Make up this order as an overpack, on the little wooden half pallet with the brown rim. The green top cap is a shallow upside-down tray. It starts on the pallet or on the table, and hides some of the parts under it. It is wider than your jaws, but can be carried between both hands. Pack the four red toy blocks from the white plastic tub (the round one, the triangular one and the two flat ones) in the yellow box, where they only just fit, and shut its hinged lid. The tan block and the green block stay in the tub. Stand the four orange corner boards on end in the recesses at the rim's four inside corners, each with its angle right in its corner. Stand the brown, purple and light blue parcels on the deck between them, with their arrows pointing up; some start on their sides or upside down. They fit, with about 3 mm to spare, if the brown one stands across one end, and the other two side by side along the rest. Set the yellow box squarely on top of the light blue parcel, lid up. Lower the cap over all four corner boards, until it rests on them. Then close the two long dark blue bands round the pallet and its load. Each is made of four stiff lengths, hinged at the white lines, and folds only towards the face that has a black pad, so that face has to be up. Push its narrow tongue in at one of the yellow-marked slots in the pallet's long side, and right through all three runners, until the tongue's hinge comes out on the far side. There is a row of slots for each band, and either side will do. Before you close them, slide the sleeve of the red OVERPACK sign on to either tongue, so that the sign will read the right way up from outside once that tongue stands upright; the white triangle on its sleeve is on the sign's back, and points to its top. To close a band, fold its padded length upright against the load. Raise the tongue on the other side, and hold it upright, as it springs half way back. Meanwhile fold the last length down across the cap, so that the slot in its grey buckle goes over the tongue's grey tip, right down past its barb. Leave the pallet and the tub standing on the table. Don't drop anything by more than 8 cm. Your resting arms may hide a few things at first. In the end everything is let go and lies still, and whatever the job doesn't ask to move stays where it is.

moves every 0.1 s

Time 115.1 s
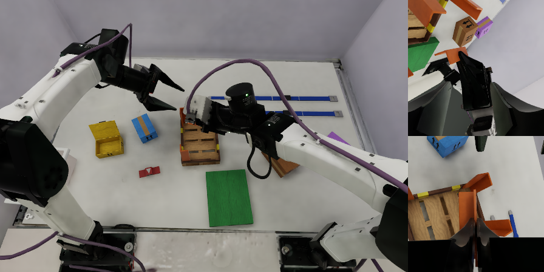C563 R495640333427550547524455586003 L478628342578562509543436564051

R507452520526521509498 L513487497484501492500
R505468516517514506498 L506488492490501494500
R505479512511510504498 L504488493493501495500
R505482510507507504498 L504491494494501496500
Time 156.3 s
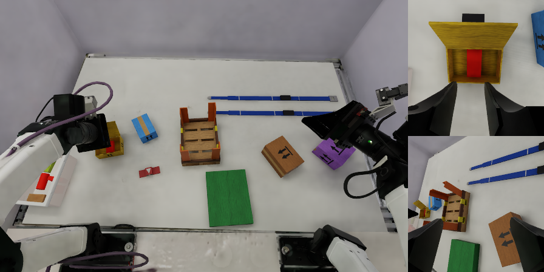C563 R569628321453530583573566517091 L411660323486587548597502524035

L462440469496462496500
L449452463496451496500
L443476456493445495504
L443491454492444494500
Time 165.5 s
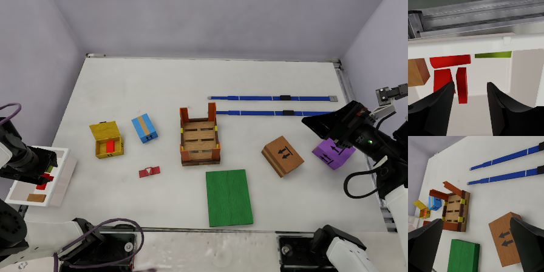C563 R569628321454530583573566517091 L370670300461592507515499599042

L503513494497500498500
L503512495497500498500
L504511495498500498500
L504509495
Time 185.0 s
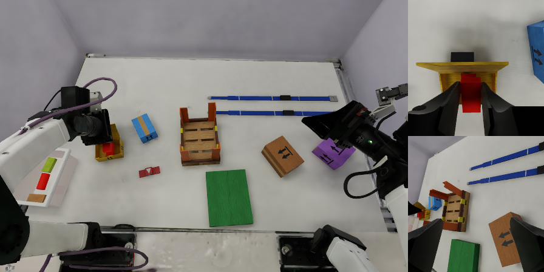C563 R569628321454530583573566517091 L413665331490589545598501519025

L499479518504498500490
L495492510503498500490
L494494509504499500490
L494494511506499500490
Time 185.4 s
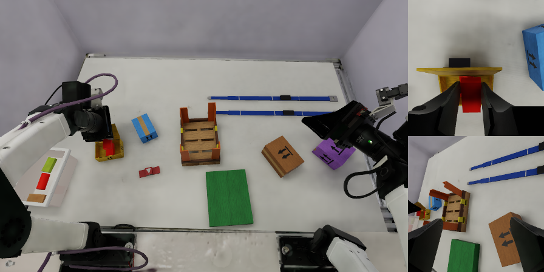C563 R569628321454530583573566517091 L413665332490589544598502519025

L493495512507500500490
L493495512506499500490
L494493512506500500490
L495490512506500501490
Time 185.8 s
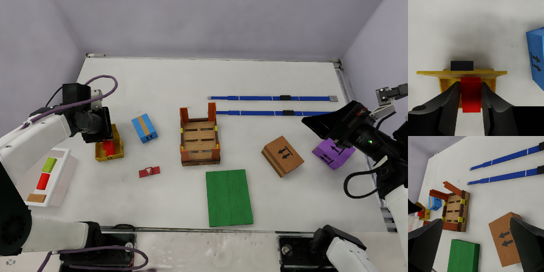C563 R569628321454530583573566517091 L412666332489589544598502520025

L496489512506500501490
L496489511506500501490
L496489511506500500490
L496489510506500500490
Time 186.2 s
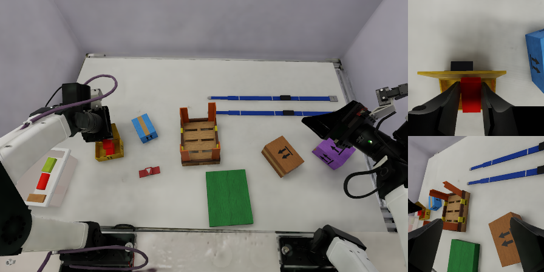C563 R569628321454530583573566517091 L412666333489589545598502521025

L497490509505500500504
L498491507504501500490
L500491505503501500493
L501492504503501500493
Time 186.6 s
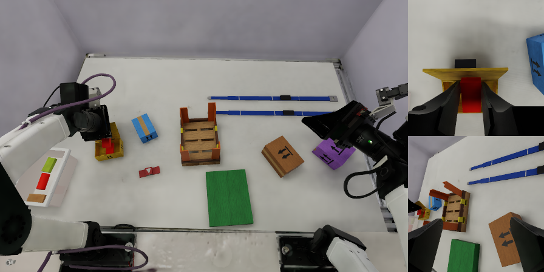C563 R569628321454530583573566517091 L411666334489588546598502520025

L501492504503500500493
L501493504
L501495503
L501498502
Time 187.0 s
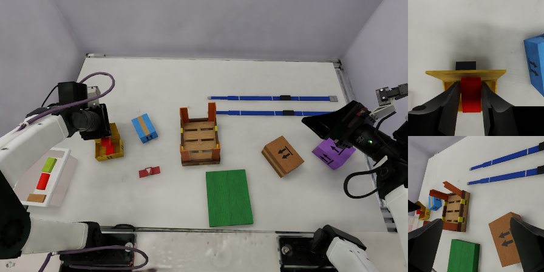C563 R569628321454530583573566517091 L411664334489587548598501520025

L501499502
L501499502
L501499502
L501499502
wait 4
L506484494500498500490
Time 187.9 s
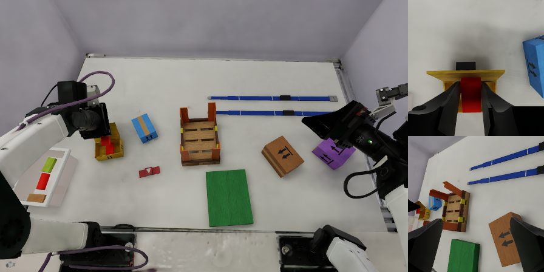C563 R569628321454530583573566517091 L411663335489586549598501520025

L512467489501496501490
L509475488501496501490
L504490488500497501490
L495513486496497500490
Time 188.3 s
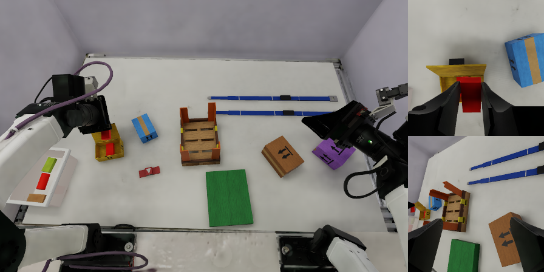C563 R569628321454530583573566517091 L415654335490583555598499520025

L493526485492498500490
L492529485492498500490
L493530485492499500490
L494531486493499500490
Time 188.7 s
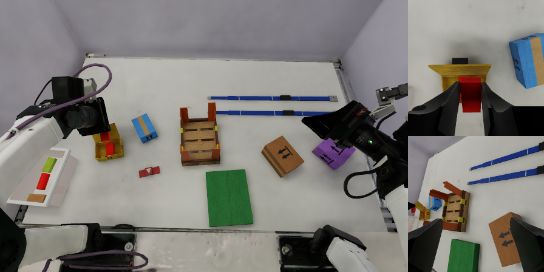C563 R569628321454530583573566517091 L414656335489583554598499522025

L495531487493500500490
L495529487493501500490
L496526488493501500490
L497523488494501500490
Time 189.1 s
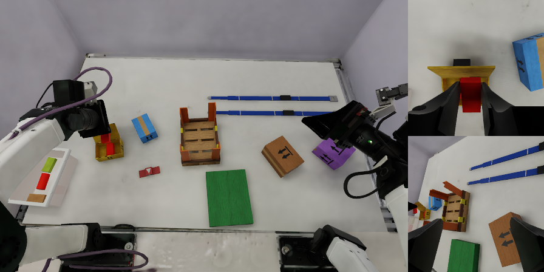C563 R569628321454530583573566517091 L413658335489583554598499522025

L497521488493501500504
L498521487493501500490
L497521486493500500493
L497521487493500501493
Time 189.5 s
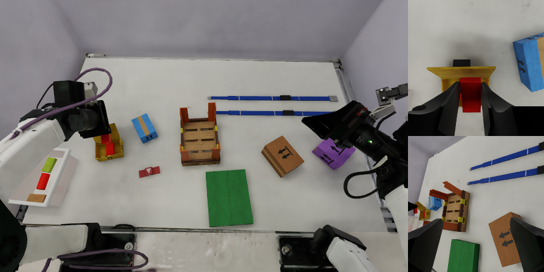C563 R569628321454530583573566517091 L413660334489584553598499522025

L498519488493500501493
L499512492495500501490
L499504496
L499500497
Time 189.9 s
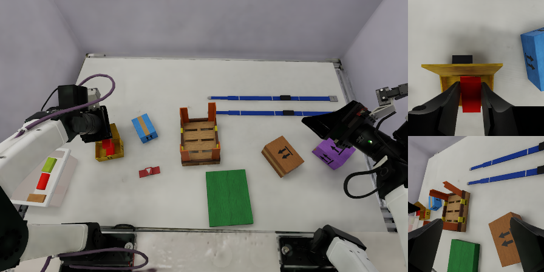C563 R569628321454530583573566517091 L413664332489587549598500521025

L499500498
L499500498
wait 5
L498503497
L498505496
L497507495
L496505499
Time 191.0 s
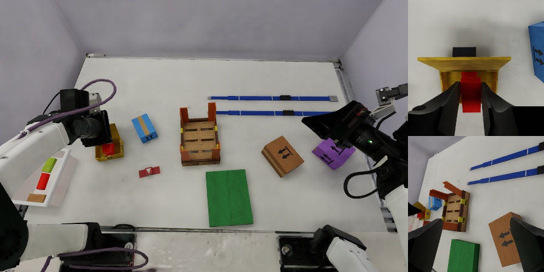C563 R569628321454530583573566517091 L412667329489588546598501521025

L496503502504500500490
L496502504505501500490
L497500505505501500504
L499496507505501500490
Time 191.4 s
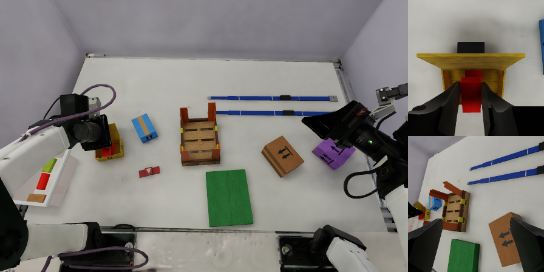C563 R569628321454530583573566517091 L411669327489589545598502522025

L500494508505501500493
L500495508505501499493
L500495508505501499493
L500495508505501499490
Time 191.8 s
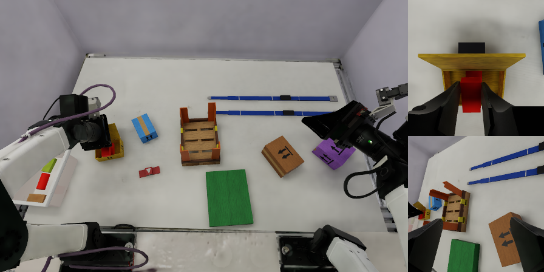C563 R569628321454530583573566517091 L411669327488588546598502522025

L500495507504500500490
L501496506503500499490
L502497503
L502498501
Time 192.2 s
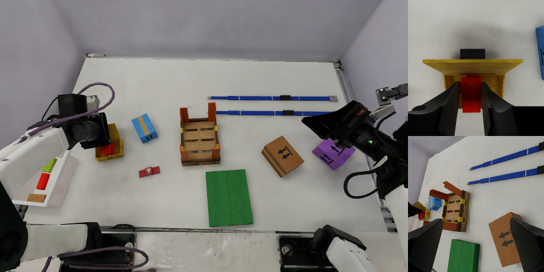C563 R569628321454530583573566517091 L410668329488587549598501522025

L502499500
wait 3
L502500500
L503500501500501500490
L503500501
L503500501
L503500501
L503500501
L502500500
hold
L501502499500500500504
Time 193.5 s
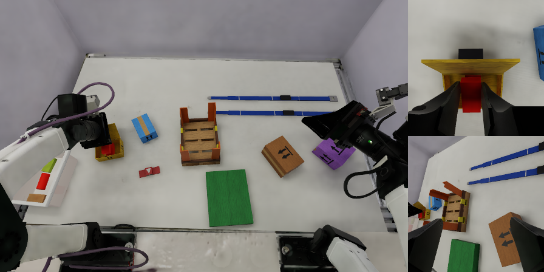C563 R569628321454530583573566517091 L411668329489586549598500521025

L501505497501499500490
L501507496501499501493
L501508495501499501493
L501508497501499501493
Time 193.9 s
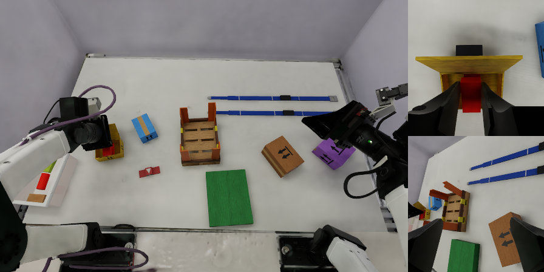C563 R569628321454530583573566517091 L411670328489586549598500521025

L500508498500498500490
L499509497
L499511496498498500490
L499511496
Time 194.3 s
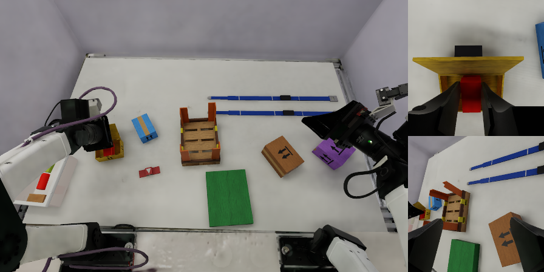C563 R569628321454530583573566517091 L411671328489586550598500521025

L500508498
L500506499498500500490
L500506499
L500506499
L500506499
L500506499
L500505499
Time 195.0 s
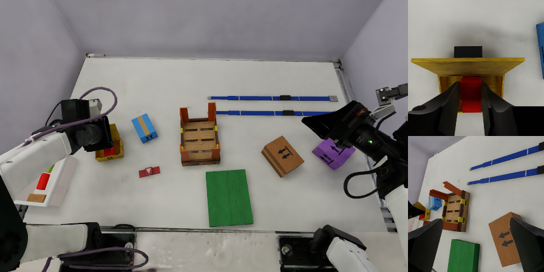C563 R569628321454530583573566517091 L412671328489586550598500521025

L500504499
L500502499
L500501500500500500504
L500500500500500500490
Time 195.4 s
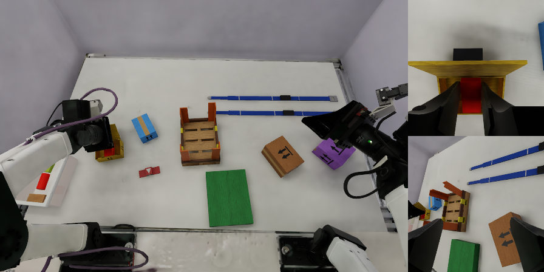C563 R569628321454530583573566517091 L412672328489586549598500521025

L500500500500500500493
L500500500500500500510
L500500500500500500510
L500500500500500500509
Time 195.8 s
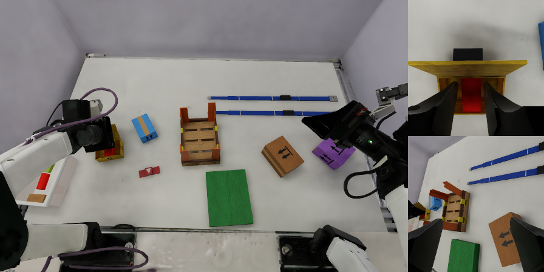C563 R569628321454530583573566517091 L412672328489586549598500521034

hold
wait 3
L500499493497499500500
L501498487495499500500
L501486481495498500500
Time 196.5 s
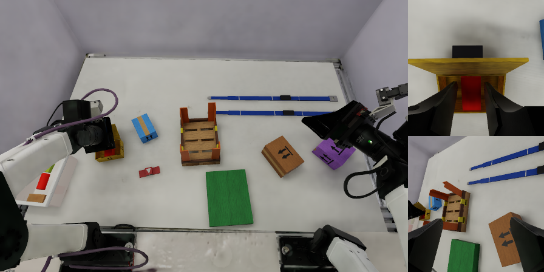C563 R569628321454530583573566517091 L412673326490588547598500521034

L501473478496498501500
L499458477497496502500
L498449479499495502500
L483441476498483503500
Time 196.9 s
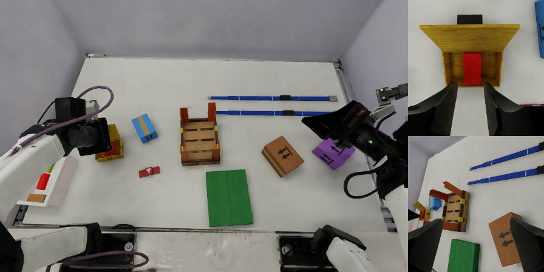C563 R569628321454530583573566517091 L412663321489589545598501522034

L469439469496473504500
L457448462494460503500
L449459456494452502500
L448478450492448500500
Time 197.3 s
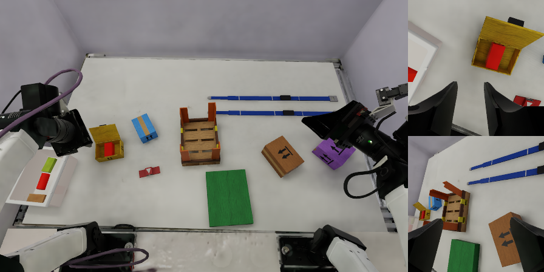C563 R569628321454530583573566517091 L402649314474589537585503552034

L450490448490447499500
L453493449491447498506
L455493452492448498506
L456494456493449497506
